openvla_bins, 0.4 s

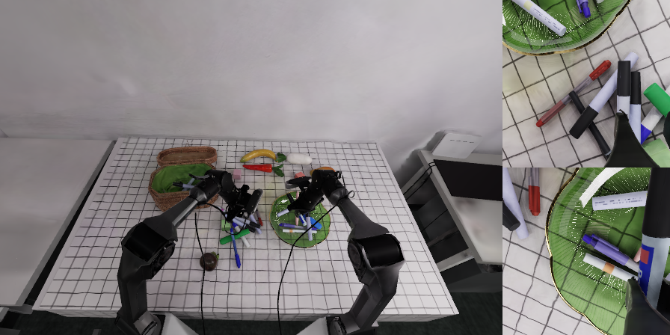R 181 170 878, -18 62 76, 91 -19 37, 15. L -20 165 855, 35 58 73, -41 80 -44, 31. Camera 894, 3 -63 -78

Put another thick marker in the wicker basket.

128 128 128 128 128 128 0 134 132 130 128 128 128 80
